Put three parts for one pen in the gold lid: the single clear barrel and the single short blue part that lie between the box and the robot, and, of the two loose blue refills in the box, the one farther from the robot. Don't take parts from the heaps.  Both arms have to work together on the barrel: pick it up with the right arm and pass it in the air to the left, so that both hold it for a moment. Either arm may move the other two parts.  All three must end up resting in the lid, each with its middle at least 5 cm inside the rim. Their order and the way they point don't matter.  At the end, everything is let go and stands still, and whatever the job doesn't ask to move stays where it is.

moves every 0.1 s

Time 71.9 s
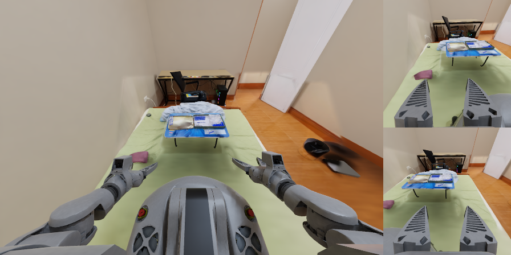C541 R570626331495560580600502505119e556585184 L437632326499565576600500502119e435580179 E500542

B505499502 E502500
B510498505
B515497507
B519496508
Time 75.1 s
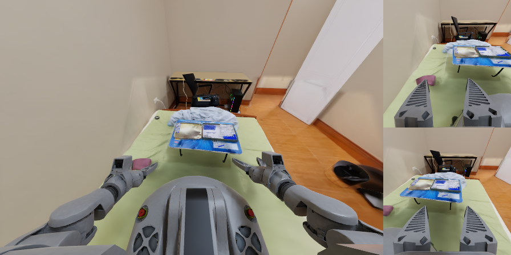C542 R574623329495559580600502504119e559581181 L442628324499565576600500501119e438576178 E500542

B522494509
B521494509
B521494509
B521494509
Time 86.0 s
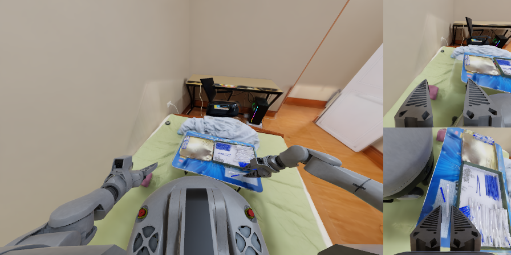C542 R584675336467593517507484599027e622574237 L435632326497565576600500504119e435580179 E500542

R501504505496501501495
R499502507496501501500
R498500505
R500500506
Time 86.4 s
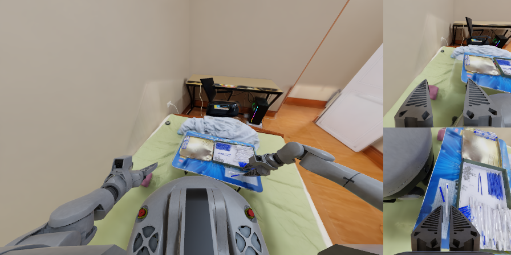C542 R583677337467593513507489599024e620576241 L435632326497565576600500504119e435580179 E500542

R499503501
R499504500
R499504501
R499505502
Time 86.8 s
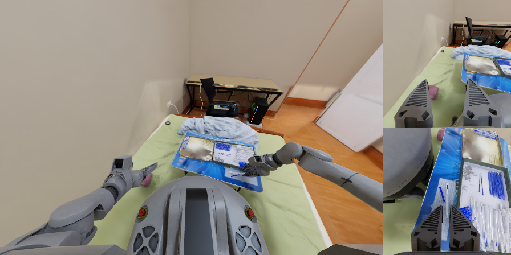C542 R583678337466593513508489599024e620577242 L435632326497565576600500504119e435580179 E500542

R499504502e502497503
R499503502e503497503
R499502503
R498503502
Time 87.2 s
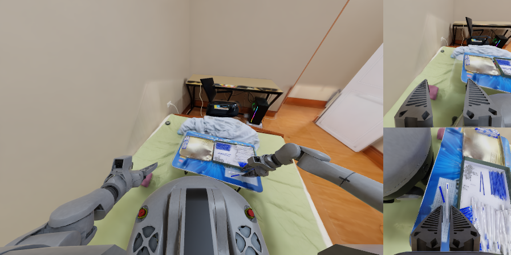C542 R583679338467593513507489599024e620576243 L435632326497565576600500504119e435580179 E500542

R498503502
R498504502
R499502502
R499500502
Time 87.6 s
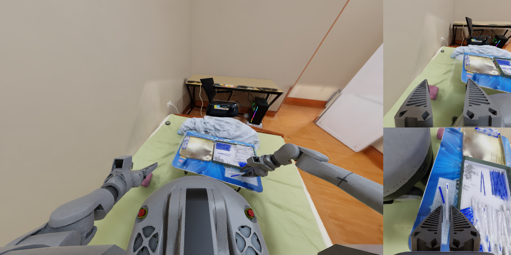C542 R582680338466593513508489599024e620577243 L435632326497565576600500504119e435580179 E500542

hold
hold
R500500501500500500484
R500500501500500500484
R500501500500500500495
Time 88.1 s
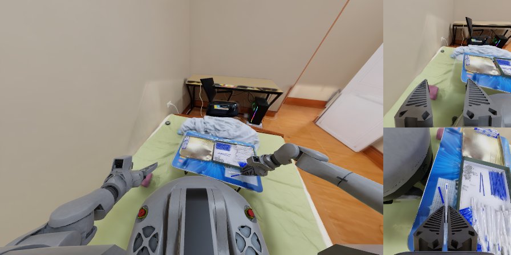C542 R582680338466593513508489599008e620577243 L435632326497565576600500504119e435580179 E500542

hold
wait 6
R489488504500498502500e504494507
R472464510499494505500e512481520
R469455512498493505500e514477524
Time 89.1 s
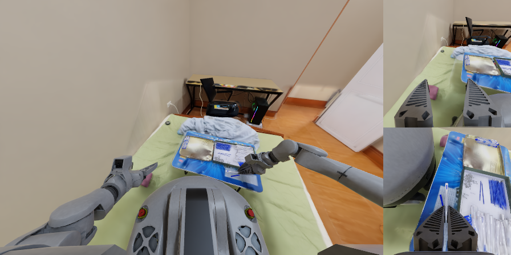C542 R575673338462592509503491600008e622574246 L435632326497565576600500504119e435580179 E500542

R489471512500496502500e508486515
R499488507
R499497501
R498497501
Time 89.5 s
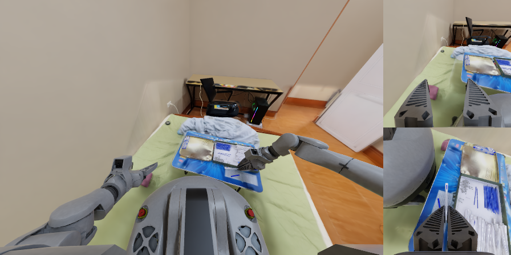C542 R573669341461592509501491600008e623571249 L435632326497565576600500504119e435580179 E500542

R498498501
R498498501
R499498501
hold
hold
